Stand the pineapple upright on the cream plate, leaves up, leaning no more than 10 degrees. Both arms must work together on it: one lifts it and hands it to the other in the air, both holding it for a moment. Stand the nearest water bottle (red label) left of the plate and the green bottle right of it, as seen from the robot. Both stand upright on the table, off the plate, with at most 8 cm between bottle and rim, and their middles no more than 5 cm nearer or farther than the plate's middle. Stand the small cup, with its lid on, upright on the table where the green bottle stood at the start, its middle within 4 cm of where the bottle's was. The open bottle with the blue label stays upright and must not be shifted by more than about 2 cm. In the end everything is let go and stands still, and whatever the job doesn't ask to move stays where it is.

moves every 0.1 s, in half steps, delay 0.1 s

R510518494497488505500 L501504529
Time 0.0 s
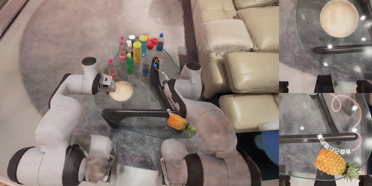C559 R563724374500600495600500496078e558635263 L439721381499600500600501493079e432635266

R520536486495474511500 L502508560
R520540484493474513500 L503510565
R523548483493472513500 L500516582
R518550484495470513500 L499522595
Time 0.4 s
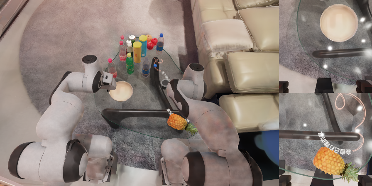C559 R566727372496600492600505506077e560634264 L440720387499600501600501493079e433633272

R518552486495468513500 L500522607
R515544491496474509500 L497520586
R515544489496474509500 L496522590
R517548490495472511500 L495522596
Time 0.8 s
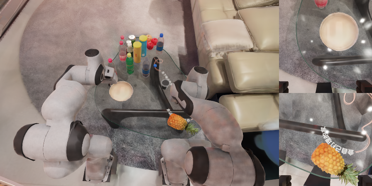C559 R568733370491599488598511519077e562633267 L441722398500600501600500493079e433630286

R522552487495468513500 L494520606
R519544490498474510500 L495518587
R519546490496474509500 L494522589
R519548488496472509500 L493522595
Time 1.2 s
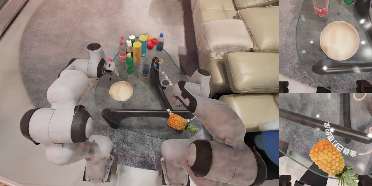C559 R571738368486598484593518531077e564632271 L441724410500600501600500493079e434629298

R522552487495468511500 L494522606
R519544490496474507500 L493520587
R521546489496474507500 L494522591
R521548489496472507500 L493524595
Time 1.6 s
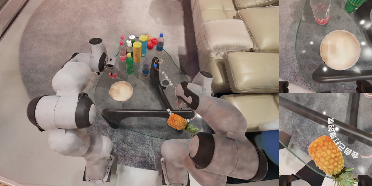C559 R574743366483596480588525542077e565631275 L441725422500600500600500493079e435630310

R524552487495468511500 L492522605
R519544490496474507500 L493520587
R521546489496474507500 L492522591
R523548489496470509500 L493522593
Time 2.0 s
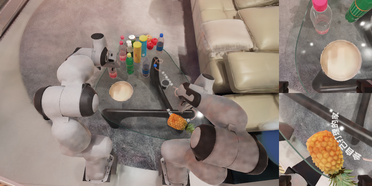C559 R576748364480595475580530552077e567630281 L442727433500600501600500494079e435632321

R526550488493466511500 L493522603
R523542491494474507500 L494520583
R526544494494474507500 L493522587
R528546495494470507500 L494522591
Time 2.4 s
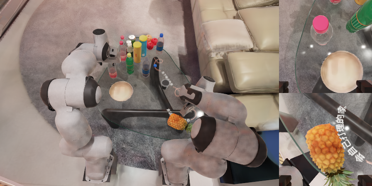C559 R579753361478593470571536561077e568629287 L442728445500600502600500494079e435636332

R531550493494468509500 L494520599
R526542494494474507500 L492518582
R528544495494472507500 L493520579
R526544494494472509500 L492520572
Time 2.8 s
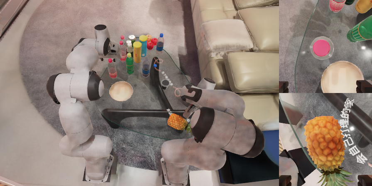C559 R582758359477591465560541568077e568629294 L442730456500600502600500494079e436641341

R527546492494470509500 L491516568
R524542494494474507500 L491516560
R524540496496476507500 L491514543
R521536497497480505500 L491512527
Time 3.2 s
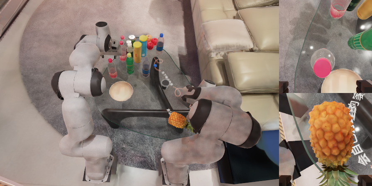C559 R585763358478589460549546574077e568630301 L442731464500600502600500494079e436645347

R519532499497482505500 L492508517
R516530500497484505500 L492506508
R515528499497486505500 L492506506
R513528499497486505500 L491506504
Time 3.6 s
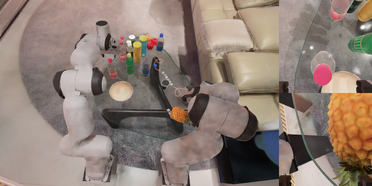C559 R587766356479588457542548577077e568630306 L442731466500600501600500494079e436647350

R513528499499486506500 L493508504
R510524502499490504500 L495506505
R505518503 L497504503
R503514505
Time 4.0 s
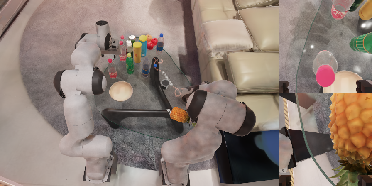C559 R588768356479587454536550578077e568631310 L441732466499600500600501493079e436648351

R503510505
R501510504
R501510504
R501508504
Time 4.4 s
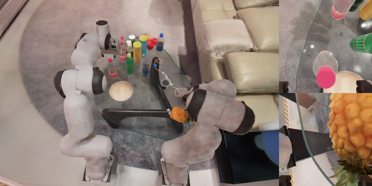C559 R589769356479587455536550579077e568631311 L441732466499600500600501493079e436648351

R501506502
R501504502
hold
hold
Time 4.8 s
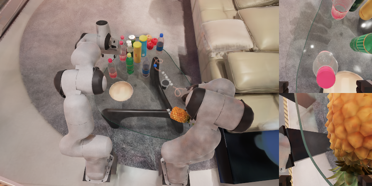C559 R589770356479587454536550579077e568631312 L441732466499600500600501493079e436648351

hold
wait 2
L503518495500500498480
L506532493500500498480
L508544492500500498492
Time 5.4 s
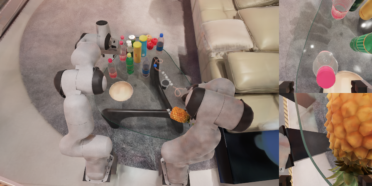C559 R589770356479587454536550579077e567631313 L441733466499600499600501493048e436648351

L509540496502500499510
L508538502
L509534504
L509532506
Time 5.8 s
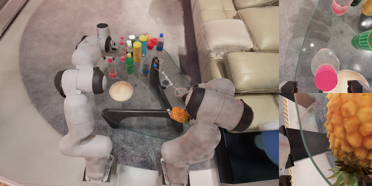C559 R589770356479587454536550579077e567631313 L441738465499600498600501493058e436649352

L509532506
L509530506
L509530506
L509530506
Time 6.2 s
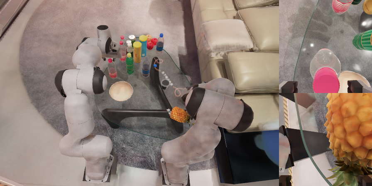C559 R589770356479587454536550579077e567631313 L441741465499600498600501493058e436650353

L509524506
L509518506
L509512506
L509510506
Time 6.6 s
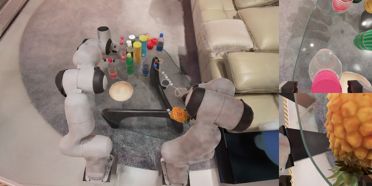C559 R589770356479587454536550579077e567631313 L441743465499600498600501493058e436650353

L507508504
L506508501
L504504499
hold
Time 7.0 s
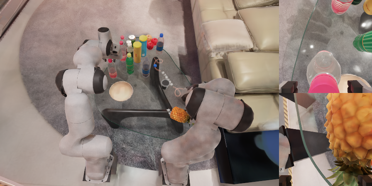C559 R589770357479587455536550579077e568631313 L442744465500600500600500492058e436650353

hold
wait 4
L500498500500498500491
L500498500500498500491
L500498500500498500483
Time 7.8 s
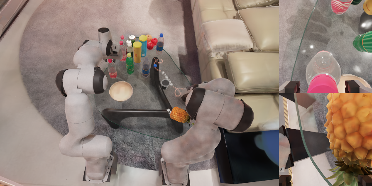C559 R589770356479587455536550579077e568631313 L442744465500600500600500493042e436650353

L500498500500500500483
L500498500500500500483
L500498500500500500483
L500498500500500500491
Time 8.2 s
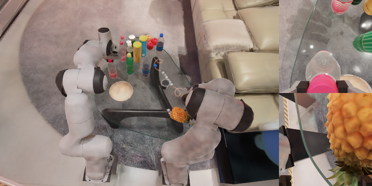C559 R589770356479587455536550579077e568631313 L442744465500600500600500493030e436650353

L500498500500500500491
L500498500500500500491
hold
R513512514500506500500 L499468498
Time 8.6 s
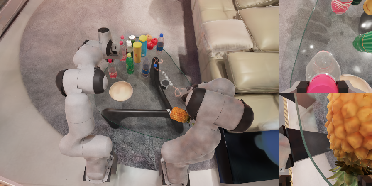C559 R589770356479587455536550579077e568631313 L442744465500600500600500493030e436650353

R524524527500514500500 L499438498
R529528532500514500500 L499430498
R535542531499512498500 L484420473498498500490
R536554530497510497500 L471420450498494500490
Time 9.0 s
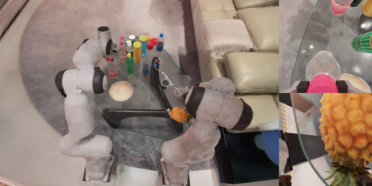C559 R590771359475587458541549577077e568632316 L442740465500600500600500493030e436648351

R535562525497510497500 L462424431498492500490
R525566515497506497500 L452442412498490500490
R514566503 L447458398498488500490
R503564495 L445470391498488500490
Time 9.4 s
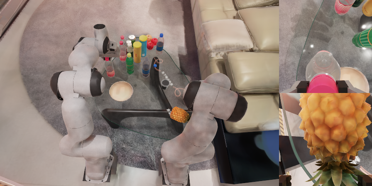C559 R593777360472587459546550574077e567635324 L437733457500600500600500498030e435643344

R501550496 L458478413500490500490
R502536499 L459480416502490499490
R504524501 L459480416504490499490
R505518503 L455480408504490499490
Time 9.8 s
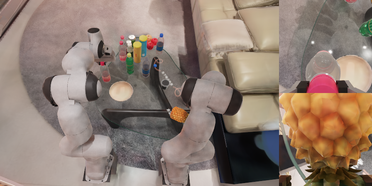C559 R592782359473586457546550573077e567637330 L431733446500600498600500503030e433637335

R505514505 L461478424504492501490
R505514505 L461492424506492501490
R503510503 L466504430506492501490
R503506505 L467514434506492501490
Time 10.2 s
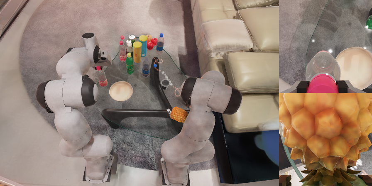C559 R592783359474587458545550574077e567638331 L425734435500600498600500508030e432634328

R503502505 L469514441504494501490
R503500505 L479514460504496501490
L487512476
L492510490
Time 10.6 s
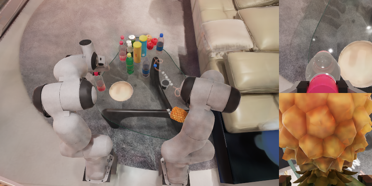C559 R593784360474587458545550574077e567639332 L422739428501600497599500511030e432633324

L495508497
L494506500
L493508502
L495508505
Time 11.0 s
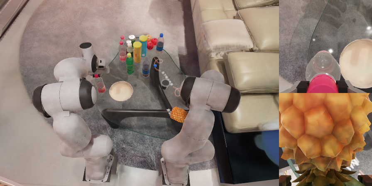C559 R593784360474587458545550574077e567639332 L422742427500600498599500511030e432633324

L494510507
L494508507
L494502507
L494498507
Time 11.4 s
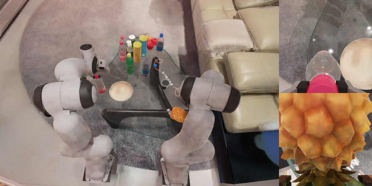C559 R593784360474587458545550574077e567639332 L422744427500600498599500511030e432633325

L494496507
L494496507
L494496507
L494496507
L494496507
L497496505
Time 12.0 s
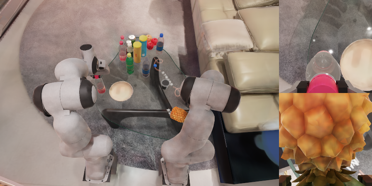C559 R593784360474587458545550574077e567639332 L421744427500600499599500511030e432633325

L499496504
L501496502
L501496502
L500496502
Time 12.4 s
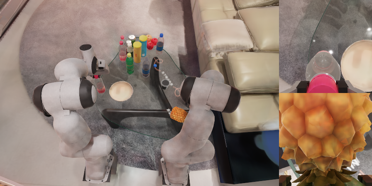C559 R593784360474587457545550574077e567639332 L421744427500600500599500511030e431633325

L500496502
L498496501
L498496501
hold
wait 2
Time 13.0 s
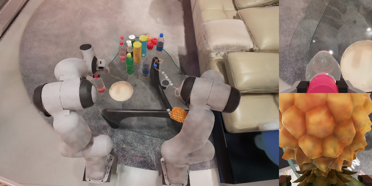C559 R593784360474587457545550574077e567639332 L421744428500600500599500511030e431633325

hold
R500500500500500500460 L500500498500500500529
R500500498500500500460 L500500498500500500529
R500500498500500500460 L500500498500500500523
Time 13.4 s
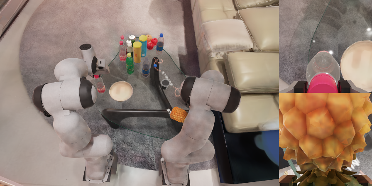C559 R593784360474587457545550574054e567639332 L421743429500600501599500511056e431633325

R500500498500500500460 L500506494
R500500498500500500460 L500512490
R500500498500500500460 L500512490
L500512492
